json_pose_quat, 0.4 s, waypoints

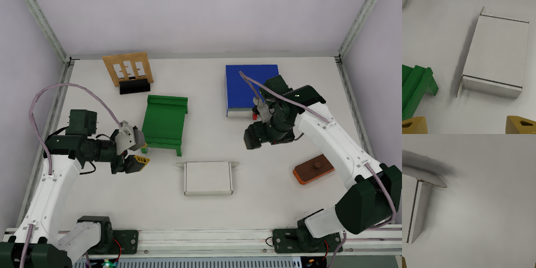R 246 -171 175, 9 19 -98, 27 -95 -15, 70. L 201 169 203, 22 -79 -57, -97 -26 -1, 44. Camera -168 6 954, 50 0 -87, -1 -100 -1
{"right": {"position": [0.246, -0.171, 0.175], "rotation": [0.086, -0.986, -0.130, -0.059], "gripper": 0.070}, "left": {"position": [0.201, 0.169, 0.203], "rotation": [0.278, 0.702, -0.543, 0.368], "gripper": 0.044}}

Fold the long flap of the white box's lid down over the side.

{"right": {"position": [0.266, -0.196, 0.185], "rotation": [0.047, -0.978, -0.149, -0.142]}, "left": {"gripper": 0.045}}
